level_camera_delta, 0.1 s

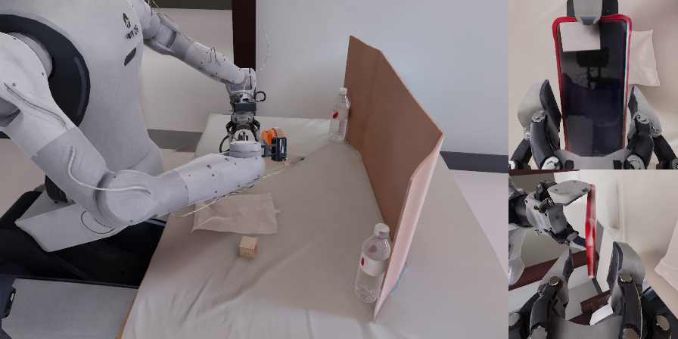R -29 612 977, -2 42 91, 1 91 -42, 41. L -32 638 1046, 6 60 -80, -100 4 -5, 83. Camera 827, 0 57 82, 100 0 0

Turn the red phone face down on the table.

R498504508500500500499 L500500500500500500459
